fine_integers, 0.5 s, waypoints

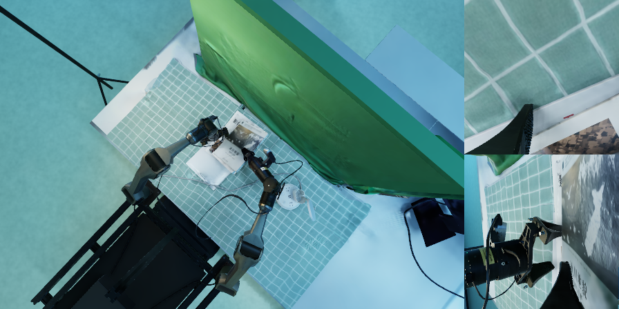R 505 31 134, 19 76 -62, -3 -63 -78, 52. L 467 211 19, 1 -8 -100, 88 -48 5, 100. Camera 385 22 1096, 7 6 -100, 67 -74 0
50479,3138,13381,-22406,1351,-2051,5157,46651,21128,1938,26405,15611,-472,9950

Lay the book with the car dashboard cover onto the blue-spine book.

49795,5775,17110,-22755,992,-2208,4944,47174,21195,3011,25267,16753,-405,9980
